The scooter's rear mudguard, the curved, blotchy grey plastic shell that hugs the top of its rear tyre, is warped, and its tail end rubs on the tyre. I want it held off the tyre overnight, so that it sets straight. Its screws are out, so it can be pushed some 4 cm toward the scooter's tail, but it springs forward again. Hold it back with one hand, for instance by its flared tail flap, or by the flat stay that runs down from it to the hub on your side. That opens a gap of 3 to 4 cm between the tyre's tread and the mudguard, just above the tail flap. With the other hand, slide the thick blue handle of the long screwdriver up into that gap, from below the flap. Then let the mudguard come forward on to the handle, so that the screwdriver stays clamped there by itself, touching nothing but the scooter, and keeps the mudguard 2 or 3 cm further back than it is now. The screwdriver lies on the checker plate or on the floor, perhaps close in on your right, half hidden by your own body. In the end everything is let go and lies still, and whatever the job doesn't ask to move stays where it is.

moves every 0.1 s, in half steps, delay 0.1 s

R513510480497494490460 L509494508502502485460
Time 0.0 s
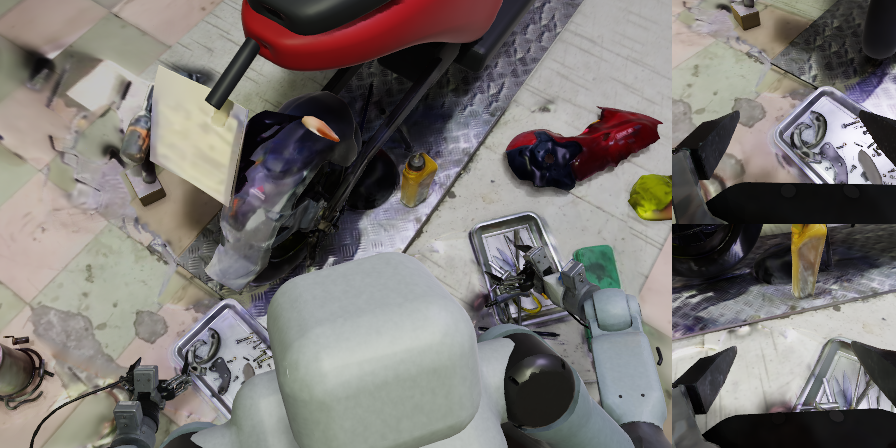C564 R593807374449559562576497565097e618729244 L403806318499558581600499502097e430723180

R523520458493486481460 L517486516503504468460
R529522448491482477460 L509486518505504465460
R529520450491482477468 L507488517505502465467
R529520450491484477480 L510490514503502466479
R529520450491484477490 L509488516505504465489
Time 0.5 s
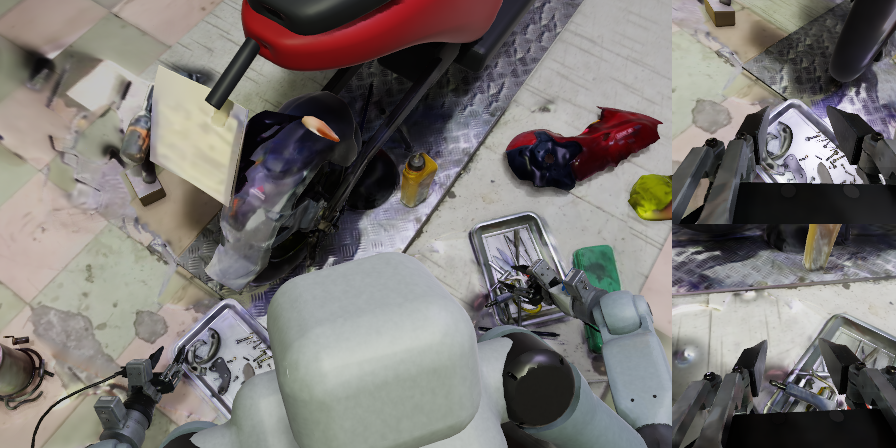C564 R601813362454573550564488576041e622722243 L409801322521551583594466497042e426726183

R529520448492484479500 L509488518505504465500
R529520450492482479500 L509490516503504466500
R529522450491482477500 L513490517504504463500
R527520451491482477500 L513492517504502463500
R527520449491484477500 L513494515502502464500
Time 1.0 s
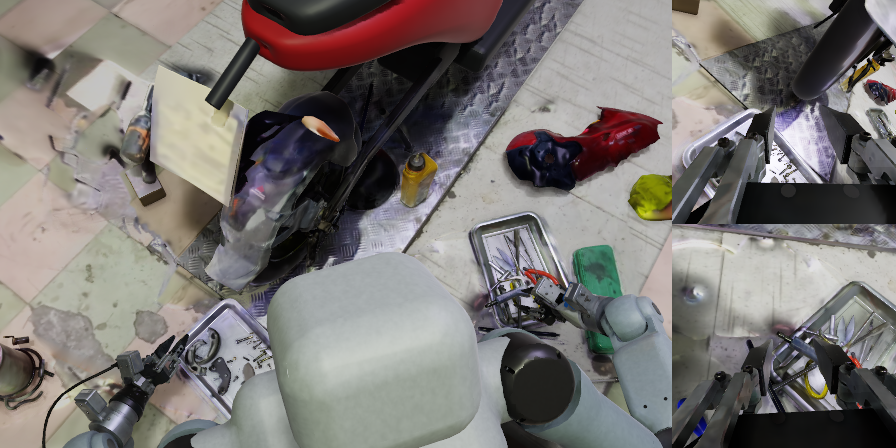C564 R607818350462584539550484585040e626714241 L413797326537538584579440492041e421730189

R527520451491484477500 L515490516502504464500
R527520451492484479500 L513490517504504463500
R527520451492482479500 L513490517504504463500
R526522447490482480500 L513494517502504464500
R524522447490482480500 L514492519504504463500e473514535
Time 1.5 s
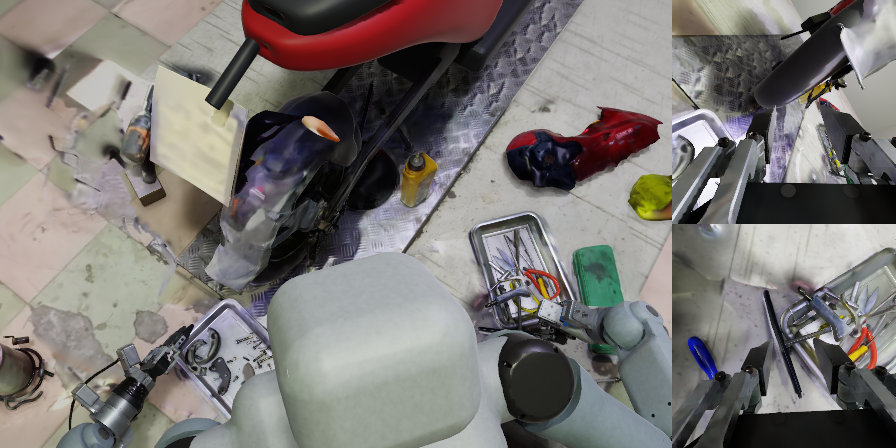C564 R616824336476593527532482593040e629705240 L418792331552517584551415486041e417736197

R524522447491484477500 L514490519504504463500e471512535
R524522447491484477500 L517494516502504464500
R522522448490482480500 L517492516502504464500
R524524447490482480500 L516492518504504463500e479516537
R524524447492484479500 L516490518504504463500e474510539
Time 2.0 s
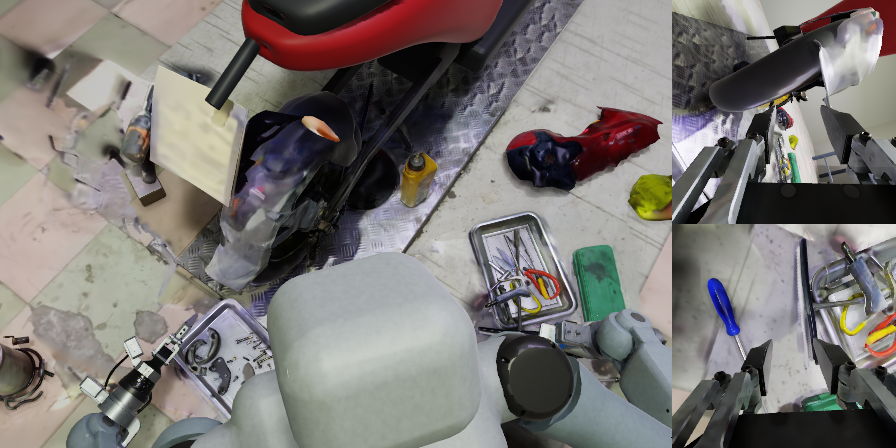C564 R623829325491598518515484597040e630700241 L422788336557497582523405480041e413741205

R522522446490484480500 L519496515502504464500
R521520450491484482500 L517496516503504466500
R518518460493486483500 L513496515502502470500e483510534
R513514465494490487500 L508496512502502477500e471498529
R503508480496494495500 L509504504499504490500
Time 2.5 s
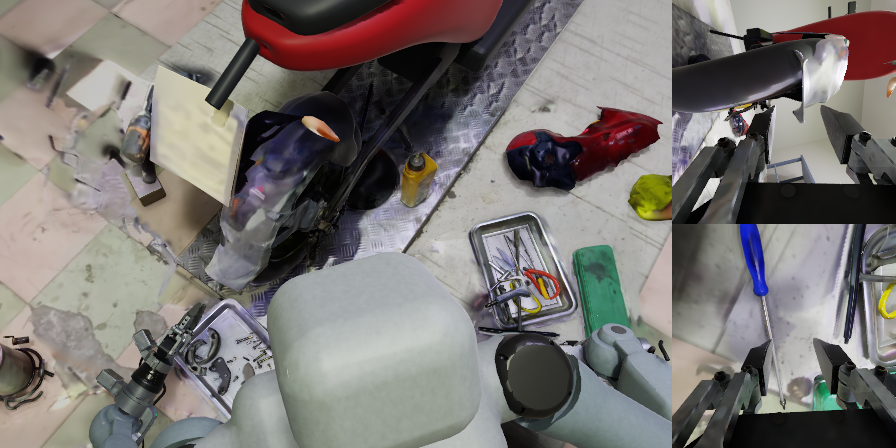C564 R629834314505599511501489599040e632696242 L426785339556478580495403477041e409744213

R504506484496494495500 L506502505500502492500
R508508483498494492500 L502498506501502489500e480494518
R505508482498494492500 L504498505501500487500e475492522
R504506484496496495500 L507504502500502492500
R505506488497496497500 L507504502500502492500
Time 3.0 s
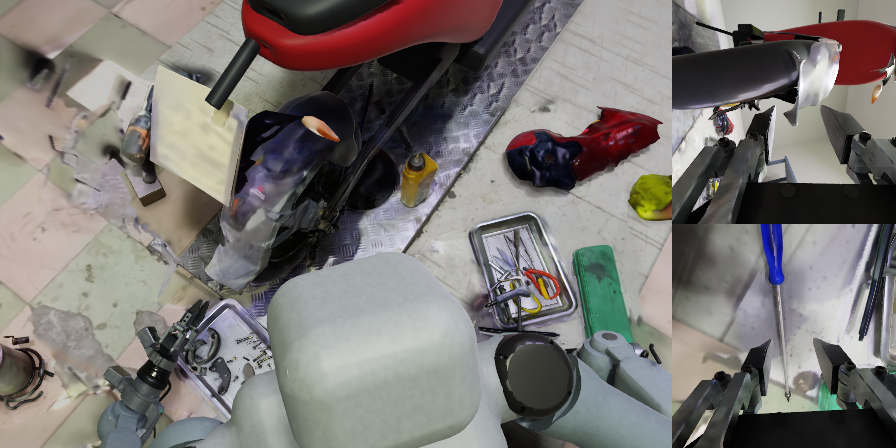C564 R631835310510599509497491600040e632695242 L427784340555472579486404476041e405743217

R505506488499496496500 L504502505500502492500
R506506486498496494500 L504500505500500492500e480494518
R504504486496496495500 L503500503500500494500e476490517
R500502492 L506504498
hold
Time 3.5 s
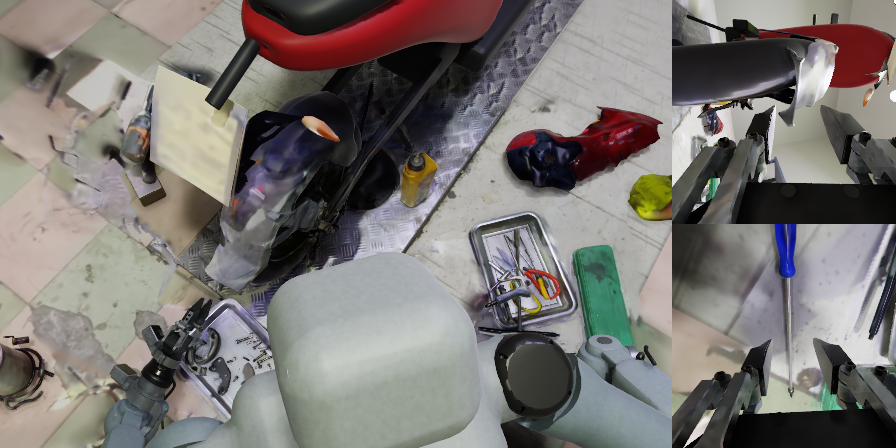C564 R632836308513599508494493600040e633694243 L428783341554469578480405476041e403742220

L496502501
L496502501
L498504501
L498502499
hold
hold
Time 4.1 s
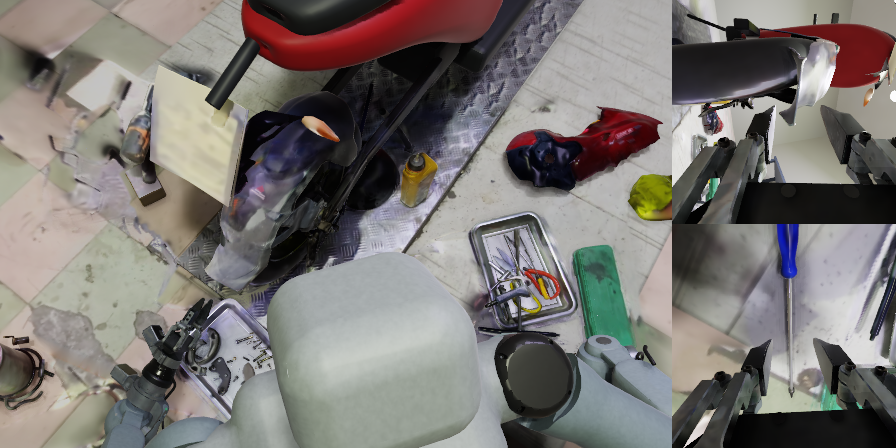C564 R632837308513599508493493600038e633697244 L428784342554470579481405477040e403743221

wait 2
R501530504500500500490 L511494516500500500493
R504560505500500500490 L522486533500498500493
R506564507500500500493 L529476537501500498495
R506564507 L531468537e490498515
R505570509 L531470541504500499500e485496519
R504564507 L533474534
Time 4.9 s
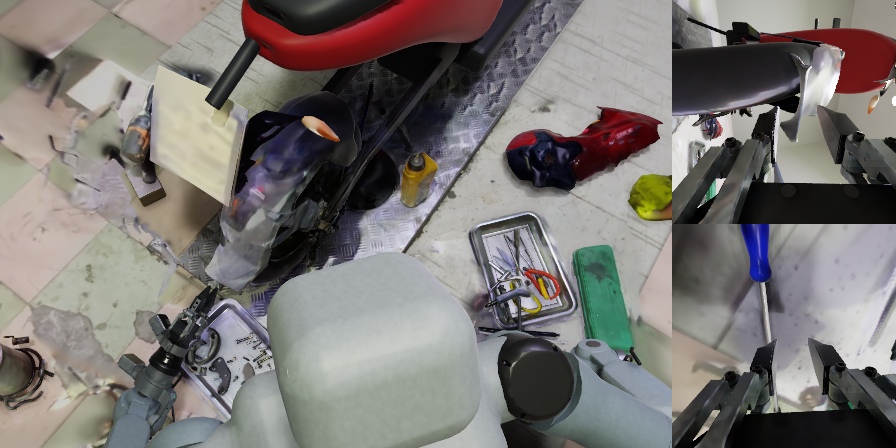C564 R633851309513599508492493599030e632705248 L432781350552470580481405476035e402743222

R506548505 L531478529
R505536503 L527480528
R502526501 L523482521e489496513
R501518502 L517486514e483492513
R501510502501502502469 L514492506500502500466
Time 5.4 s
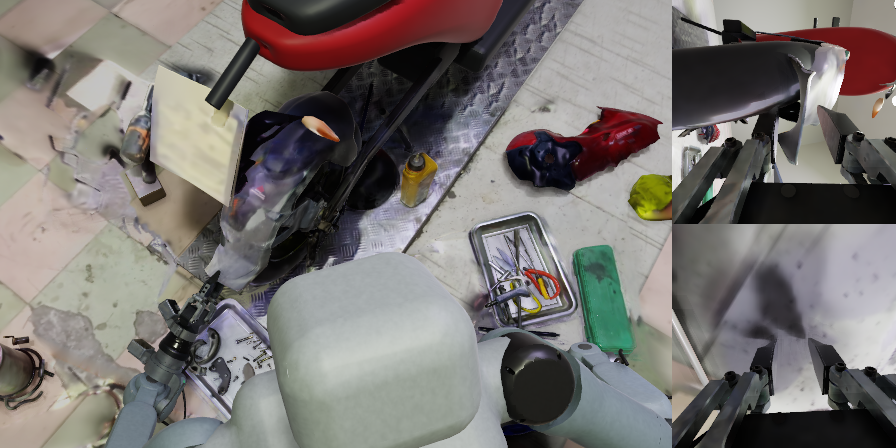C564 R634860310514599508493493600030e631712251 L436778355552469579481405476035e401743225

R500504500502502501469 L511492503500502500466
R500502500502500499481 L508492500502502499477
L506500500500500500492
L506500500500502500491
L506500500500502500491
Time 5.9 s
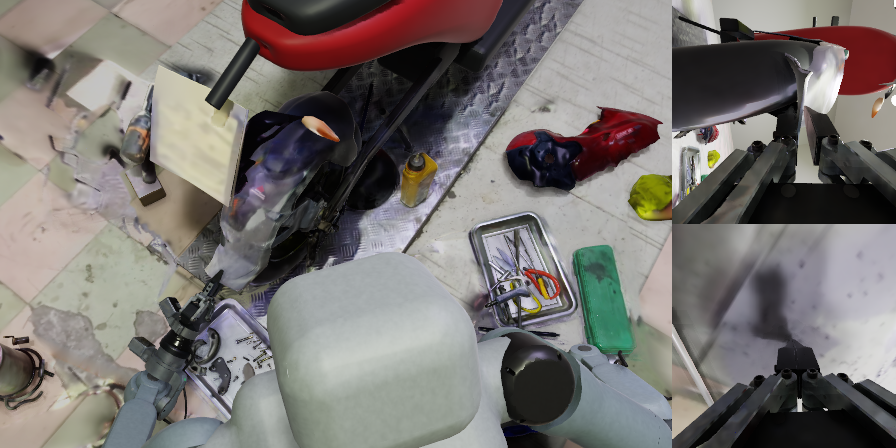C564 R634860310513599508493493599000e631712250 L436777356552469579480405475010e400743226

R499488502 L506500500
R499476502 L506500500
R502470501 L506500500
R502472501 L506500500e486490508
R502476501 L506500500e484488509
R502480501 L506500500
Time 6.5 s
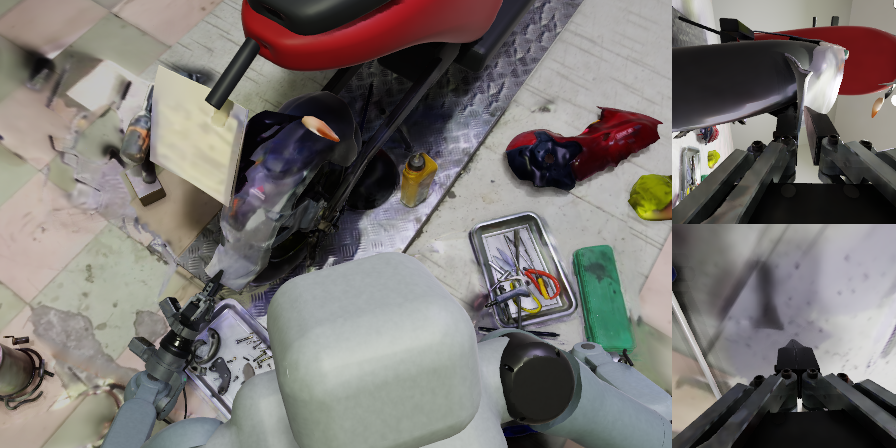C564 R634855310513599508493493599000e632709249 L436777356552469579480405475010e399742227

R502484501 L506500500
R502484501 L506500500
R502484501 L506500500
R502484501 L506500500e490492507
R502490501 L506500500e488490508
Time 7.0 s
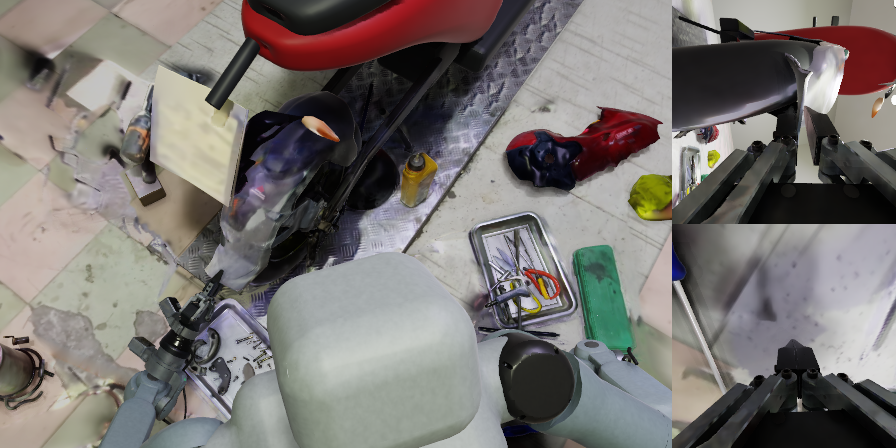C564 R634851309513599508493493599000e633706249 L436777356552469579480405475010e398741227

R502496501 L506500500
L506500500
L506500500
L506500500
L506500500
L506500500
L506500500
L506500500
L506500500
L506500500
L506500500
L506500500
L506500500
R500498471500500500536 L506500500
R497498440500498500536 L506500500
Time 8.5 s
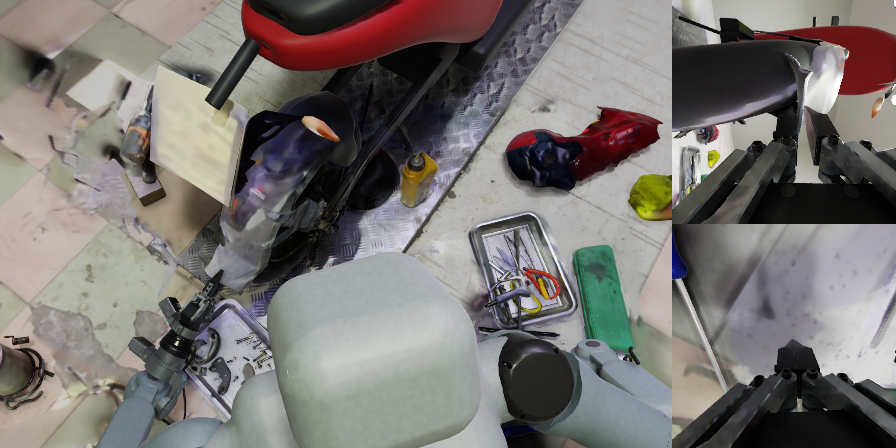C564 R634850309514599509492492599007e632704247 L436777356552469579480405475010e396740228

R497502430498496501528 L506500500
R495504431498496501509 L506500500
R494504429 L506500500
R493506425499498502500 L506500500
R494512437499496502500 L506500500
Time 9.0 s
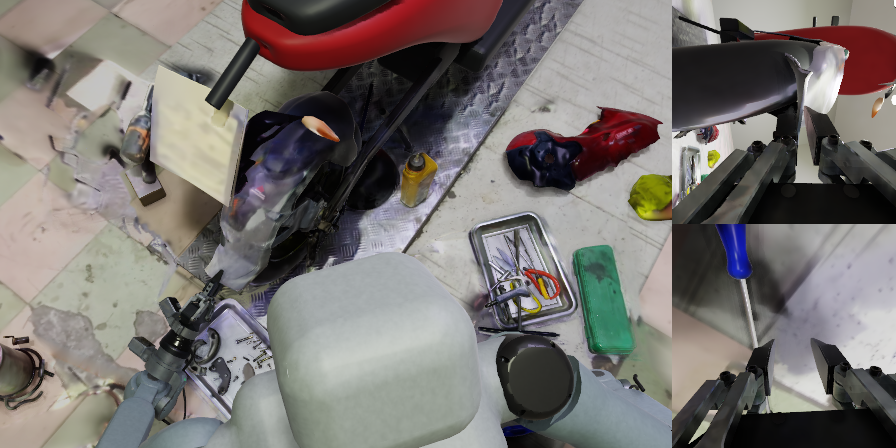C564 R633851291513599509489492599035e630700240 L436777356552469579480405475010e396740228

R499520444 L506500500
R499528461 L506500500
R502532479 L506500500
R501532498 L506500500
R501530498 L506500500
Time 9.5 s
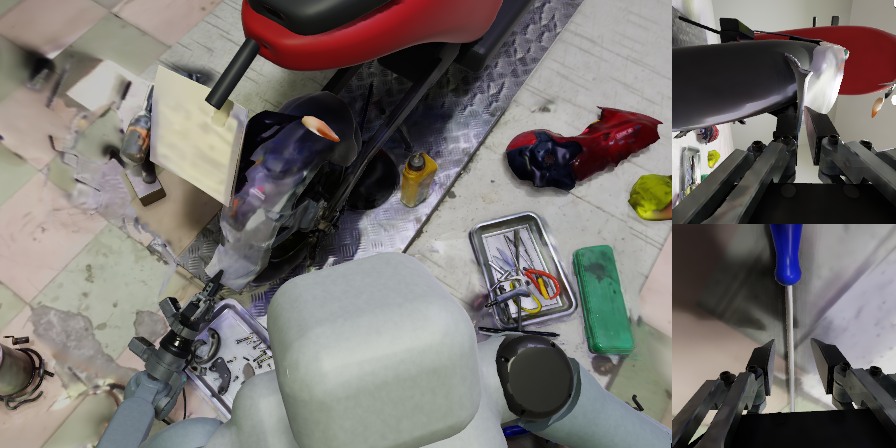C564 R634856285513599509489492599035e629701238 L436777356552469579480405475010e396740228

R499526498 L506500500
R499520498 L506500500
R498512499500498500465 L506500500
R497506497500498500465 L506500500
R497502497500500500476 L506500500
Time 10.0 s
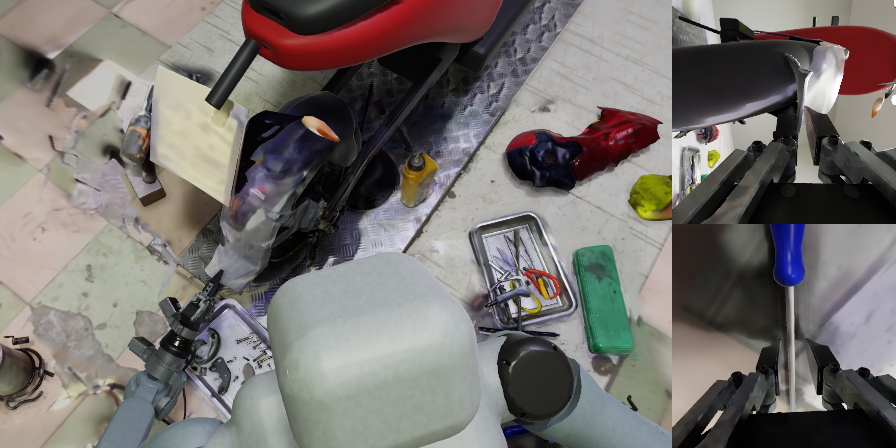C564 R634860286513599509488493599006e628704239 L436777356552469579480405475010e396740228

R499502496500500500494 L506500500
R499502496500500500494 L506500500
R497502497500500500494 L506500500
R497490497 L506500500
R499478496 L506500500
R500454500 L506500500
R501436504 L506500500
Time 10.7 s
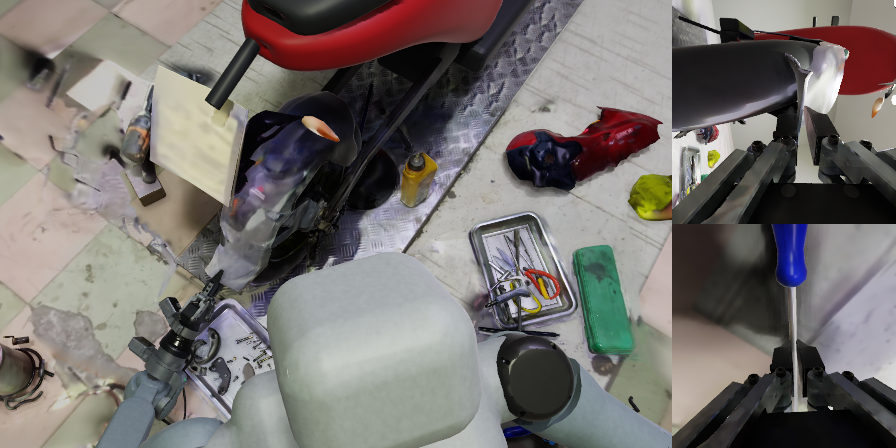C564 R634856285513599509489493599006e629701238 L436777356552469579480405475010e396740228

R499458504 L506500500
R498486501 L506500500
L506500500
L506500500
L506500500
L506500500
L506500500
L506500500
L506500500
L506500500
L506500500
L506500500
L506500500
R493484525499502502494 L506500500
R483470551 L506500500
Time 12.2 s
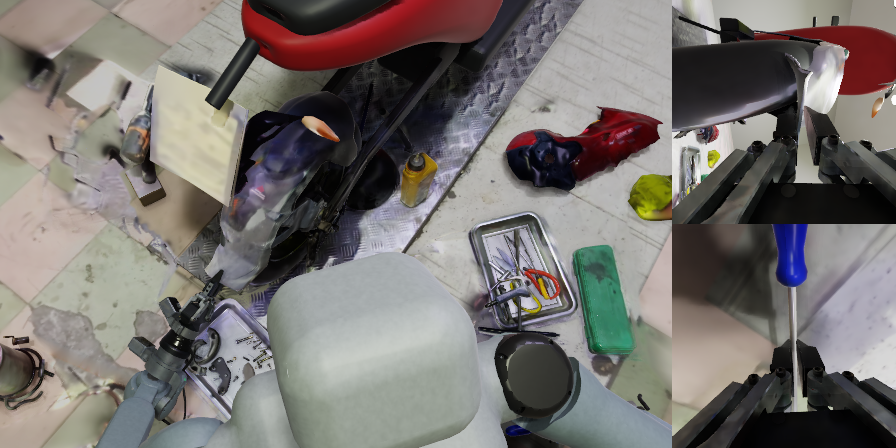C564 R633849285512599507489494599006e630695239 L436777356552469579480405475010e396740228

R479462573499500504494 L506500500
R484476544 L506500500
R485476544499500504494 L506500500
R480472545497502505494 L506500500
R474464570500502506494 L506500500e490492507
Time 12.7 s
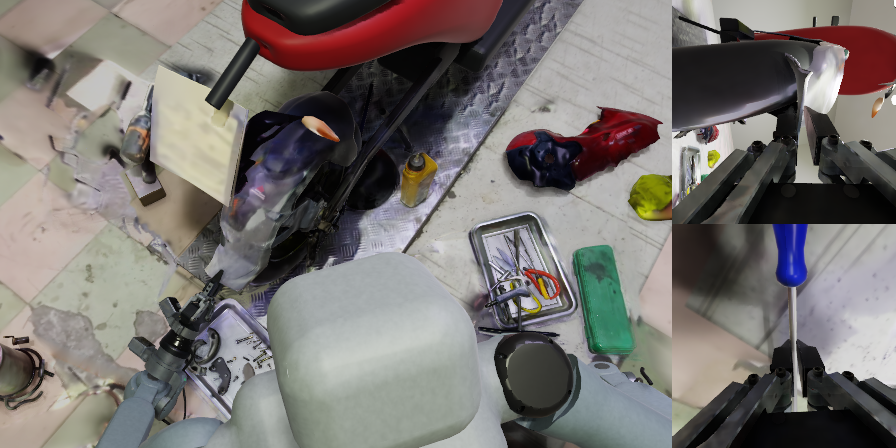C564 R629842299509599506491495599006e633694243 L436777356552469579480405475010e396740228

R482476545 L506500500e490492507
R482478545501500504494 L506500500
R474474547498502507494 L506500500
R468468570498502509494 L506500500
R479478550 L506500500
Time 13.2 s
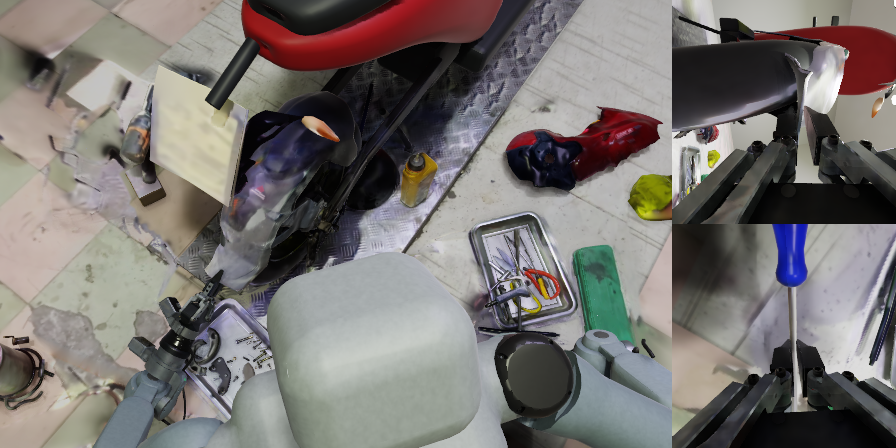C564 R623835312503600504493496600006e636694249 L436777356552469579480405475010e395739229

R475480545499502504494 L506500500
R465478543496504507494 L506500500
R456472565499504511494 L506500500
R473482543500502506494 L506500500
R470484540500502506494 L506500500
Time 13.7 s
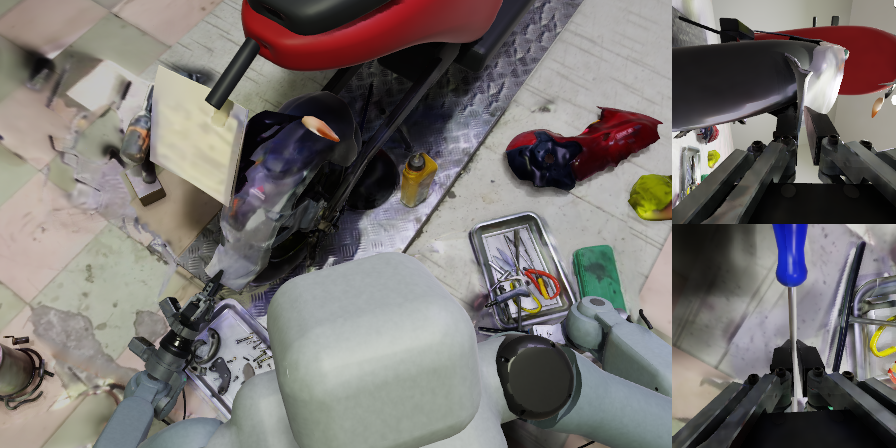C564 R616830322498600502496498600006e638697255 L436777356552469579480405475010e395739229

R457482539496504509494 L506500500e491494507
R447478555497504511494 L506500500e491494507
R466486535498502507494 L506500500
R461488530498502507494 L506500500
R445488526495504510494 L506500500
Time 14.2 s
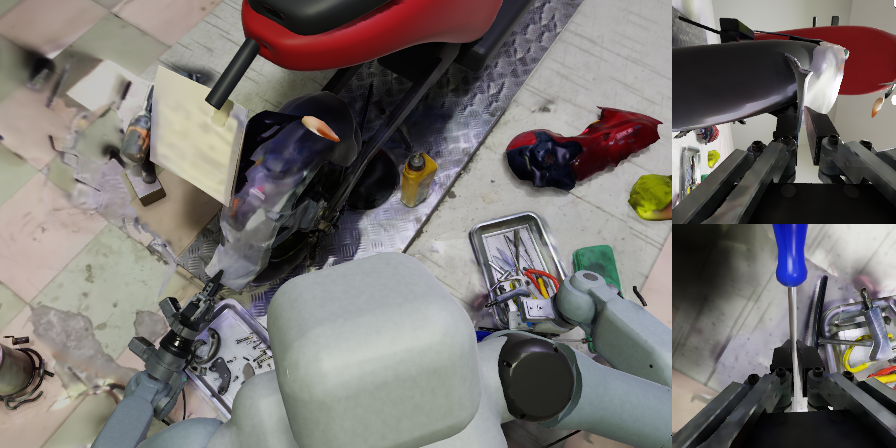C564 R606826330491600498500502600006e639700262 L436777356552469579480405475010e394739230

R434482540495504512494 L506500500
R459490524496502507494 L506500500
R458492520498502507494 L506500500
R440492517495504512494 L506500500
R428488525496504514494 L506500500
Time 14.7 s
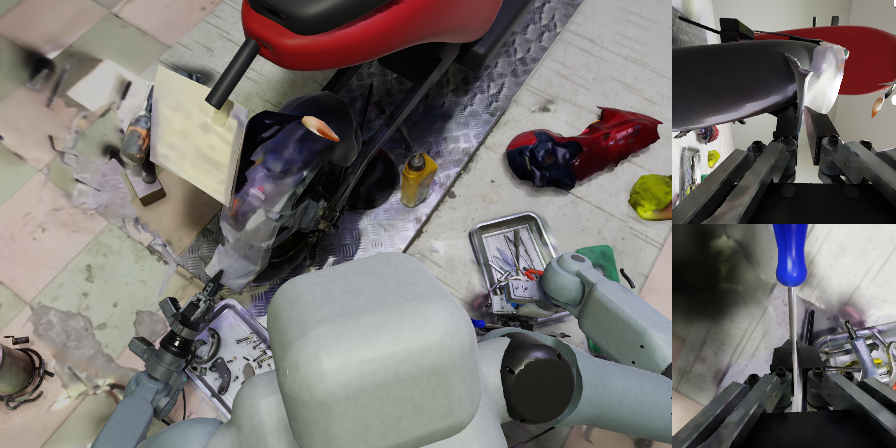C564 R592823337482598495504505600006e639704269 L436777356552469579480405475010e394739230

R455492517496502507494 L506500500
R453494511496502507494 L506500500
R437494512495504512494 L506500500
R425492513494506514494 L506500500
R453494509496504509494 L506500500
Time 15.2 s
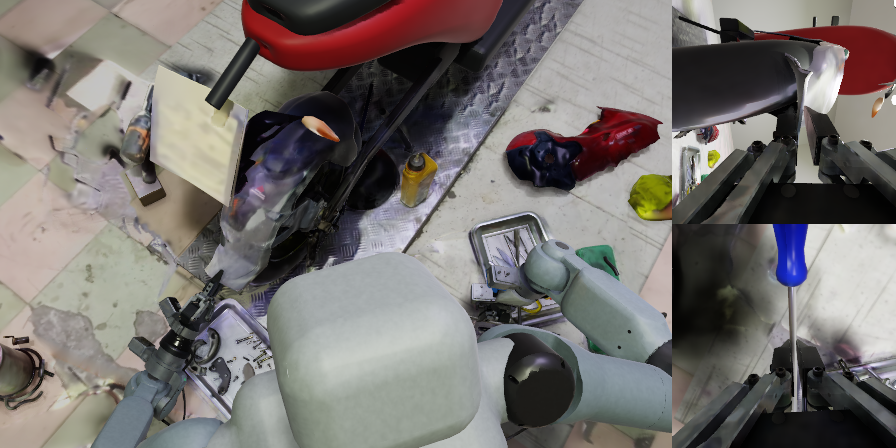C564 R578821341472596492507510599006e638710276 L436777356552469579480405475010e394739230

R452496506496502509494 L506500500
R434496502493504512494 L506500500
R422494504494506514494 L506500500
R451496504496504509494 L506500500
R448496500497504511494 L506500500
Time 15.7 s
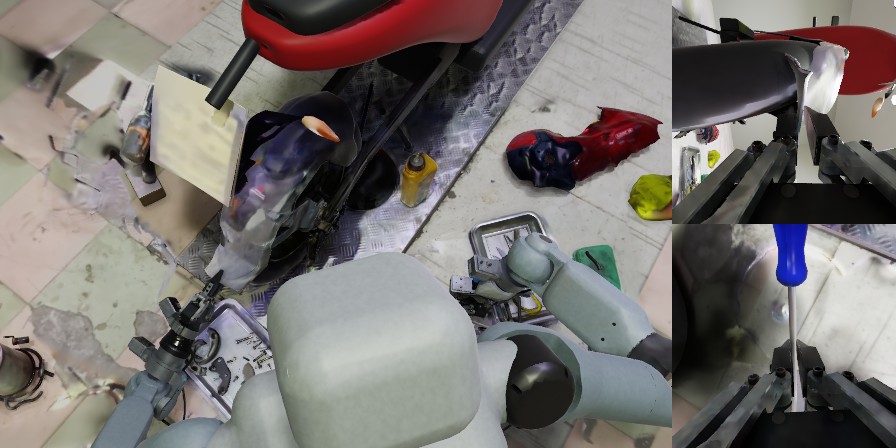C564 R563819343463592490510515598006e635718279 L436777356552469579480405475010e394738230

R433496498494506514494 L506500500e493494506
R422494495492506517494 L506500500e493494506
R450496500496504509494 L506500500
R449494498496504509494 L506500500
R434492494494506514494 L506500500
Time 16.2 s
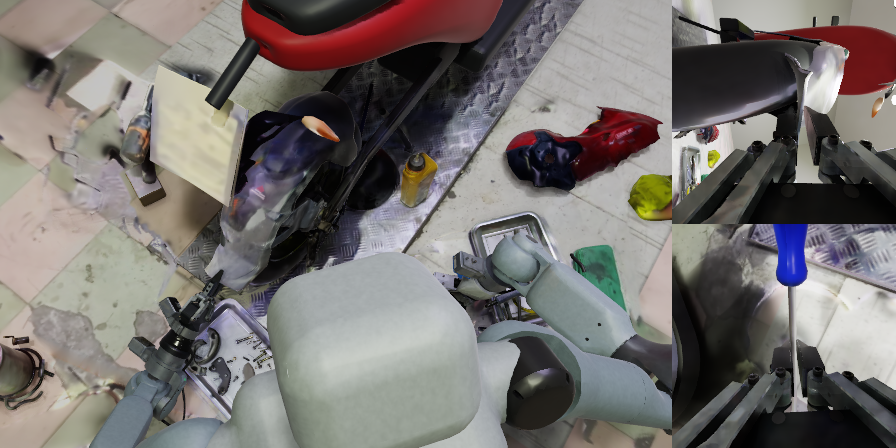C564 R551818342455588489514519597006e632724280 L436777356552469579480405475010e393738231

R421488492493506519494 L506500500
R448494494495504512494 L506500500
R450492493495504510494 L506500500
R437488491493506512494 L506500500
R421484487492506517494 L506500500
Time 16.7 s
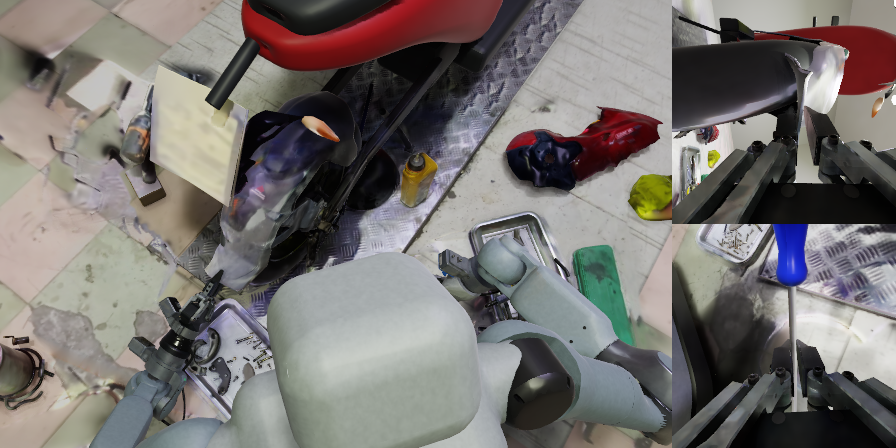C564 R535816341444582487516526595006e627732279 L436777356552469579480405475010e393738231

R448488492495502512494 L506500500
R448490492497504511494 L506500500
R435488492494506516494 L506500500
R420484483491506519494e474528495 L506500500
R452490491495504512494e488514503 L506500500
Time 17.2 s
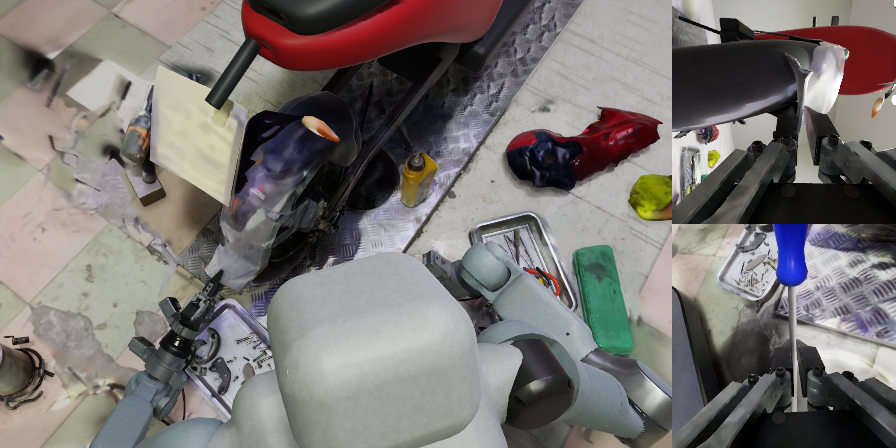C564 R518813338433573486517534593006e620740277 L436777356552469579480405475010e393738231

R451494489497504511494 L504500499
R436490487494506514494 L500498500
R422486481490506517494 L498498499
R451492489495504512494
R451494487495504512494 L493496498500504500491
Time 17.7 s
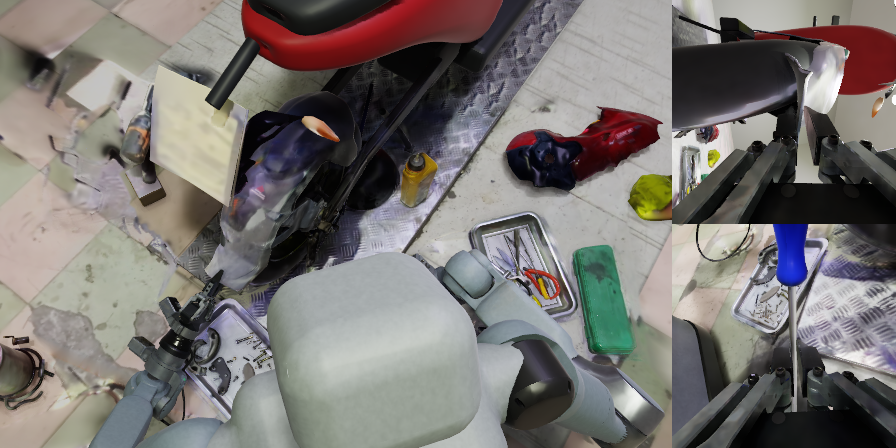C564 R506811336426565486518539590006e614745275 L436777356553469579480405476010e393738231

R438494487492508517494e474520491 L489496497
R421490479491508519494e468524489 L482494497500504500491
R452496487495504512494 L485494498
R448494486496504514494 L482494497500502500491
R437496485492506517494 L480494497500504500491
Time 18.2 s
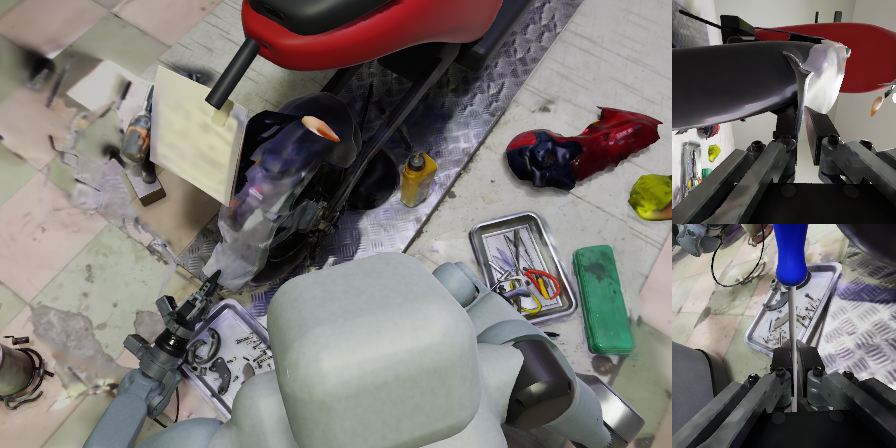C564 R491810333416554488518547587006e607751272 L435777355556470577479405478010e391736232

R422492476491506519494 L476492496
R451496487495504512494 L482494497
R450496485493506512494e480512497 L480494497499502498491e486488510
R437498485492508517494e471516494 L479492498e483484513
R424498474492506521494 L474492497500504500491
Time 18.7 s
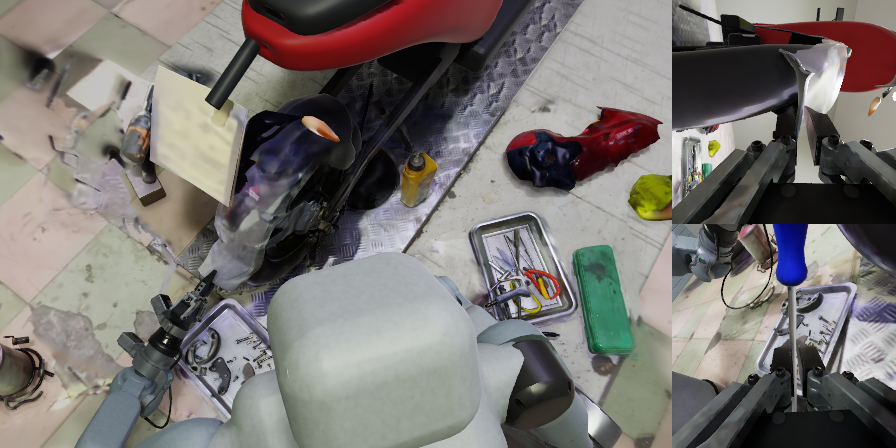C564 R476809329409541491516554583006e598755268 L432776355558471576479405479010e389735233

R449500483494504514494 L480494497
R452504485493504512494 L479492498
R437504485492508517494 L477492498501502498491
R422504475491508519494 L474492497
R451504481493504512494e477510500 L479492498
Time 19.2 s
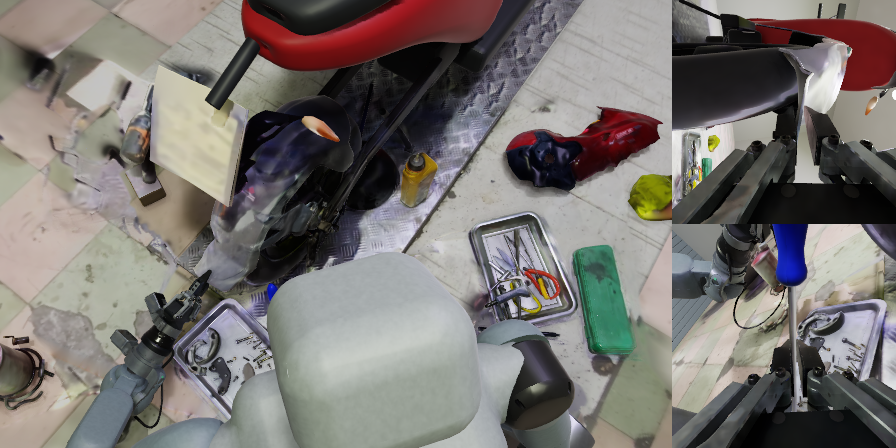C564 R462810326404529494514560579006e589759265 L430776355560470574478405480010e388733235

R454506484493504512494e479510508 L479492498
R440510488492508517494 L474492497500500500491e484484511
R424512476490508522494 L470492498e483482513
R453508482493504512494 L477492498
R456508500496504507494e484510523 L479492498
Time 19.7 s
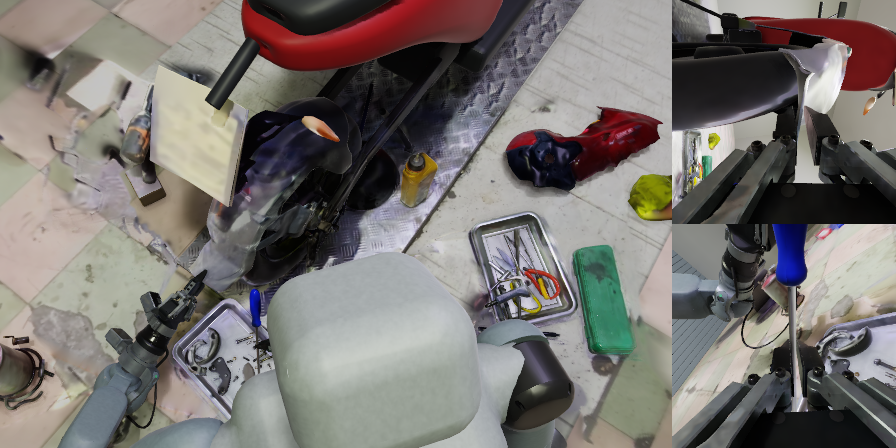C564 R449812322401517498510566574006e579762264 L428776355561471574478404481010e386731237

R440502515498508509494e476514534 L475492499
R440502507500506508494 L473492499
R442498517502506506494 L473492499
R447496534502508501494e474510534 L473492499
R450492537502508501494e484510544 L473492499
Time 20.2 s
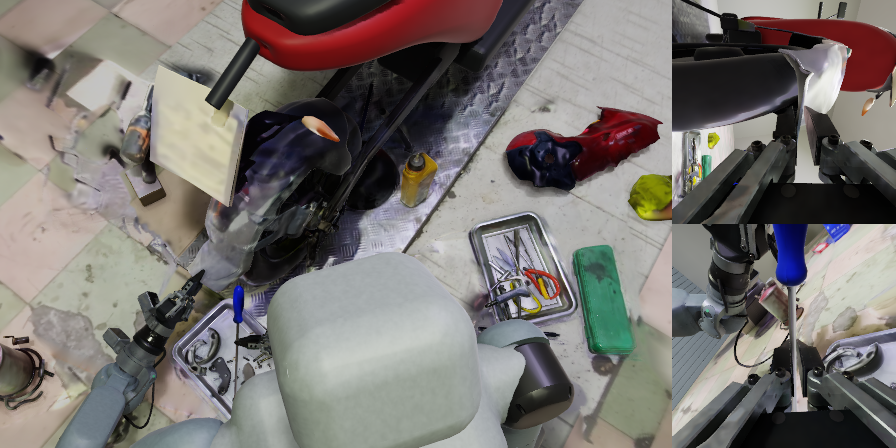C564 R435812329401512508514567573006e572765269 L427775355561471574477404481010e385731237

R469494515 L475492499e490488509
R476498509501502502494 L477492498e488486510
R473494516501504502494e494504531 L477492498
R472492518e499504540 L479492500
R478496510504500501494 L479492500
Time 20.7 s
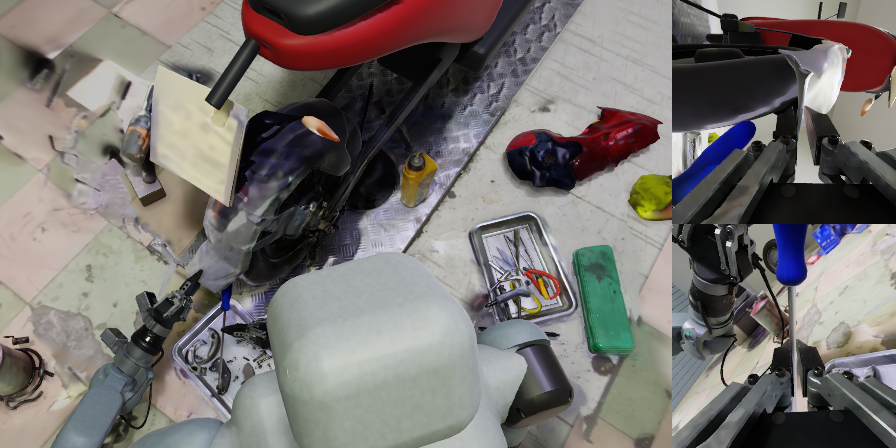C564 R430811334401511511516567573006e570766276 L426775355561471574478404481010e385730238

R483498507 L479492500
R483496505500502500494e503500526 L477492498
R483494507e507500533 L477492498
R486494502 L477492500
R487496506502500501494 L479492500
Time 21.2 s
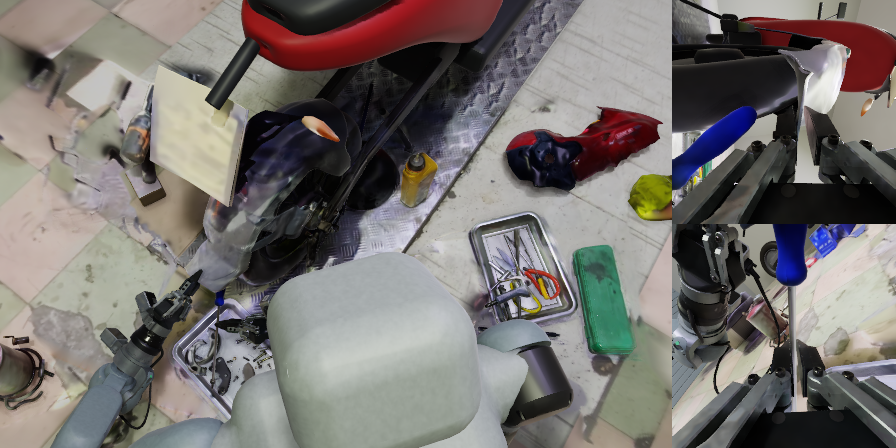C564 R426811336401512512517566573006e570767282 L426775355561471574478404481010e384729238

R488498508 L479492500
R490496501e504500520 L479492500
R494496500e507498519 L479492500e491490507
R497498497 L479492500e491490507
R497496497 L479492500
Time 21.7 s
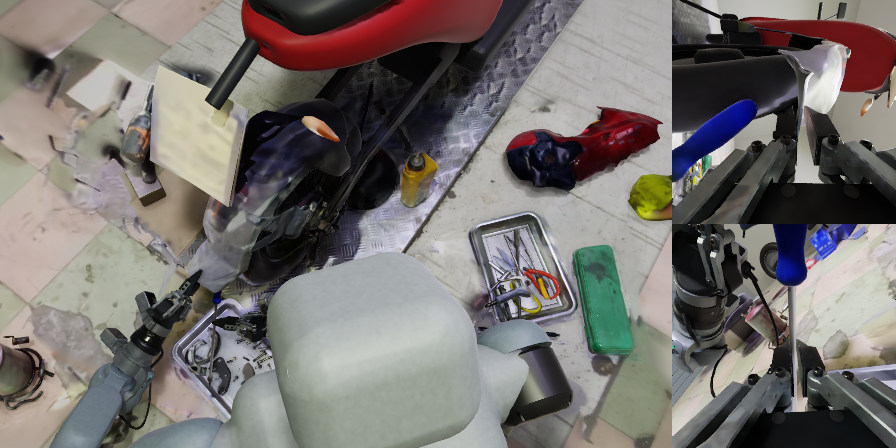C564 R425811337402511513517566573006e570767285 L426775355561471574477404481010e384729239

R497496497 L479492500
R498496499 L479492500
L479492500
L479492500
L479492500
L479492500
L479492500
L479492500
L479492500
R503482518507506502494 L477492500
R507466538513512502494 L477492498
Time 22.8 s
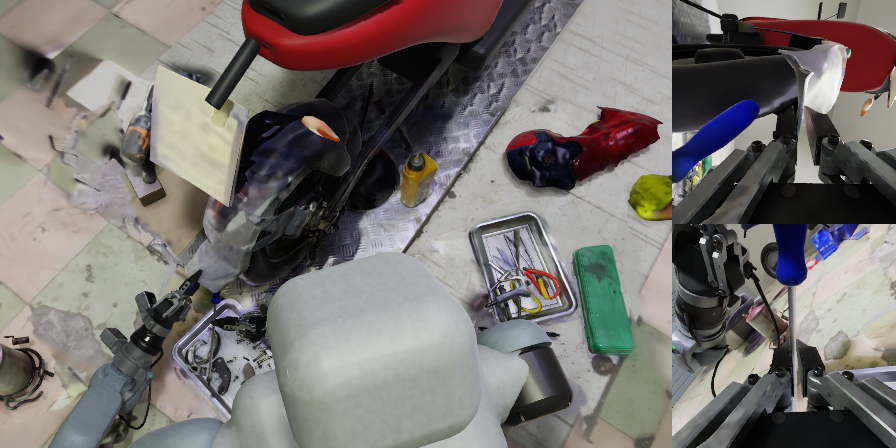C564 R425810338402510514518564575006e571766285 L426775355561471574477404481010e384729239

R507460548517514501494 L477492498
R508458550517514501494e518496520 L477492498
R506458544514510504494e518496526 L477492498
R503458532512506505494 L477492500
R502458529509506504494 L477492500
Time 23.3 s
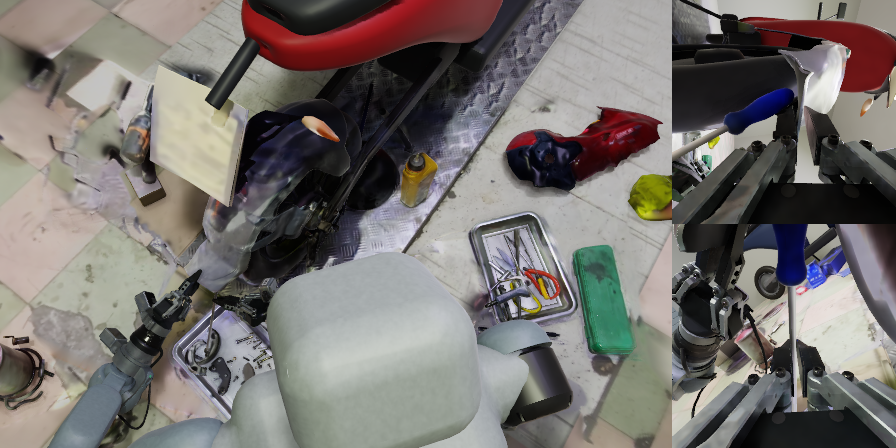C564 R426799349403505525524555580006e574766288 L426775355561471574477404481010e384729239

R502458529509506504494 L477492500
R507462531507506504494e513496523 L477492500
R508468529507506502494e518494528 L477492500
R508476521506502498494 L479492500
R507474517504500499494 L479492500
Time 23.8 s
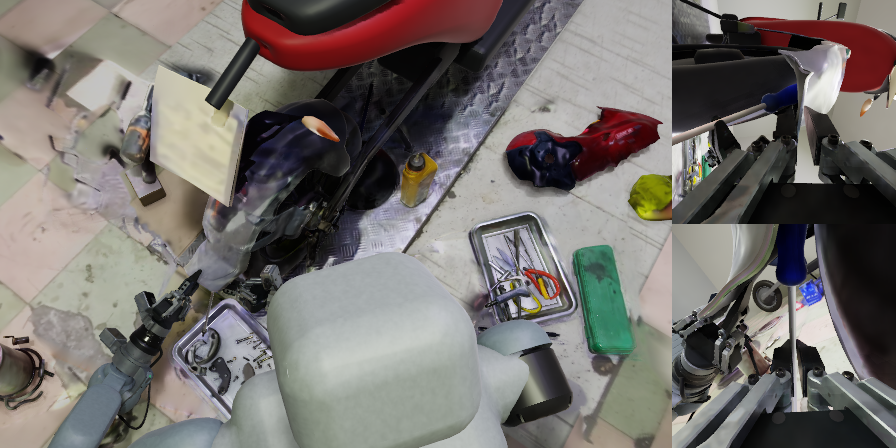C564 R428791355404501529526550582006e576765291 L426775355561471574477404481010e384729239

R506484513 L487494499
R505494509 L496496499e495494506
R502502506 L502498499e497496505
R501502504e507496517 L504498501
R501502504e507496519 L504498501
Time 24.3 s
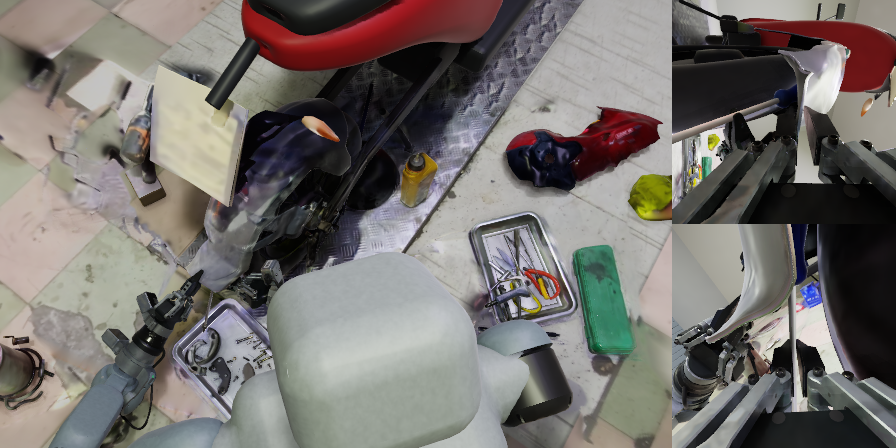C564 R428788357405501530526550583006e577765293 L427775355561471574478404481010e384728239

L502498499
L504498501502496499491
L506498500
L508498500501496498491
Re507496517 L511498501
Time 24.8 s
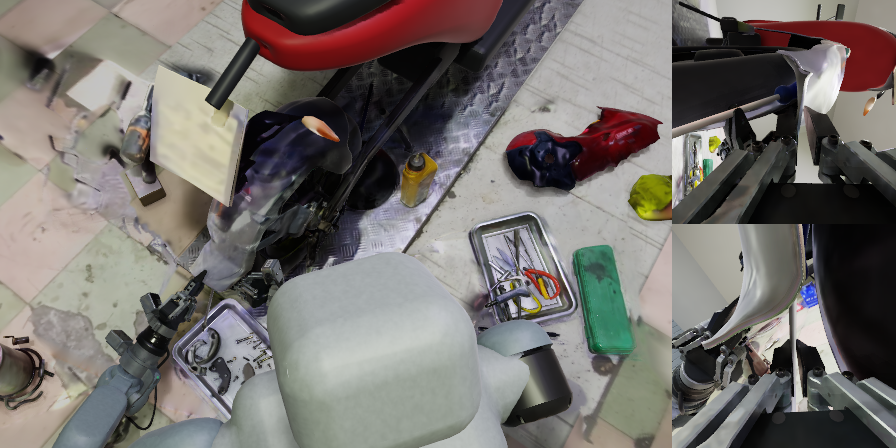C564 R429789357404501530526549583006e578764295 L428776355559470575479405479010e384729239

Re507496517 L508498500
L508498500
L506498500
L506498500
L506498500
L506498500
L506498500
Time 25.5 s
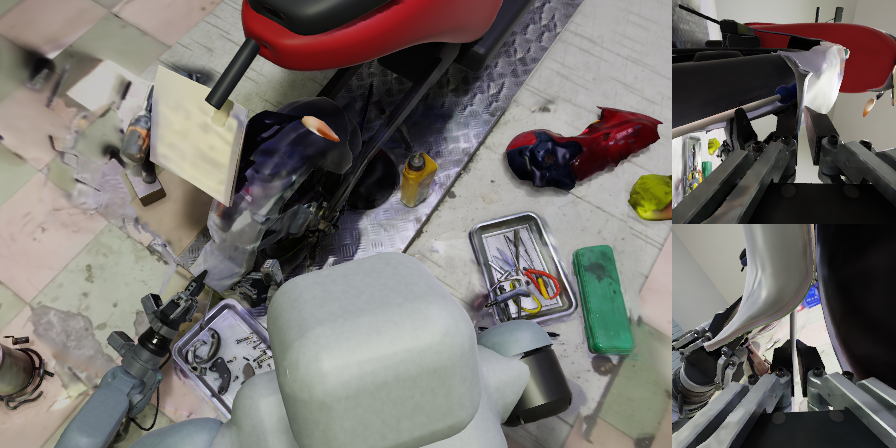C564 R428788356404501529526549583006e579764296 L428776355558470576478405479010e384729239

L506498500
L506498500
L506498500
L506498500
L506498500
L506498500
R502502501500500500526 L506498500500500500528
R502500501500500500526 L506498500500500500528
R500500500500500500521 L502498499502500499523
R499500502500502500506 L496500499500500500507
R502500506 L494502502
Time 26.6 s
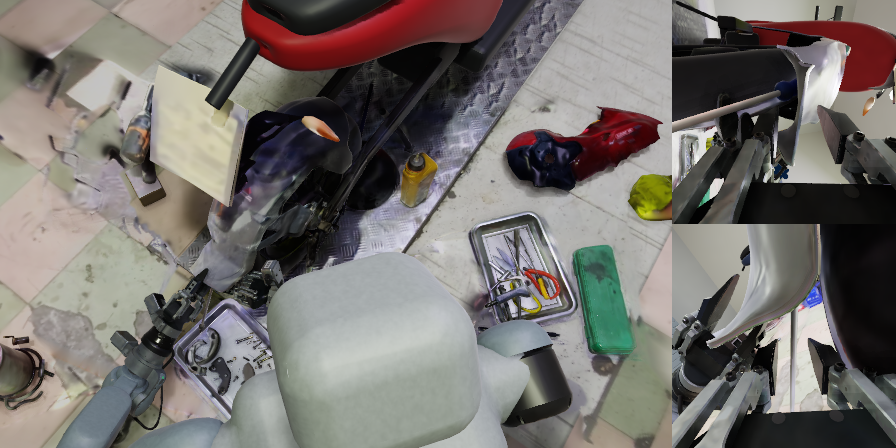C564 R428789356404501529526549583030e579764297 L430775355559469575477405479036e384729239

R502500506 L492502500
R502500506 L492502500
R524500497 L487506489
R547500491 L482508480
R566500483 L477514469497500503500
